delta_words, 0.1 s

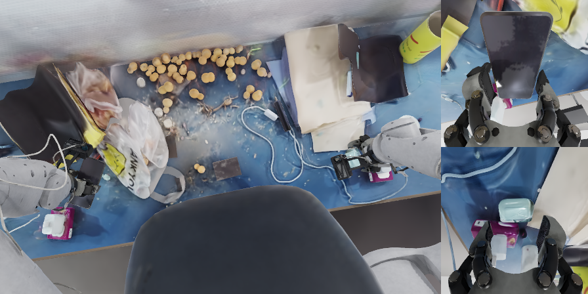R 429 961 146, 1 100 0, -28 0 96, 74. L -398 933 59, -1 100 8, 96 3 -29, 65. Camera 1009, 0 98 18, 100 0 0

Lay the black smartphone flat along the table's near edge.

R away 1 tipaway 0 open 1 L right 11 near 21 tipnear 1 cw 9 tipleft 1 close 10
